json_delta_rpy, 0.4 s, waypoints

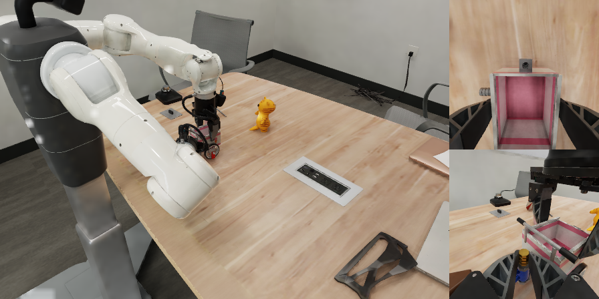R 341 -61 84, 65 69 -32, 73 -68 1, 11. L 416 -64 86, 1 0 -100, -14 -99 0, 70. Camera -241 -856 752, 56 59 -58, 72 -69 0

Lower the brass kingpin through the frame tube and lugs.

{"right": {"position": {"x": 0.4, "y": 0.0, "z": -0.9}, "grip": 0.00}, "left": {"position": {"x": 0.2, "y": 0.1, "z": 0.0}, "grip": 1.00}}
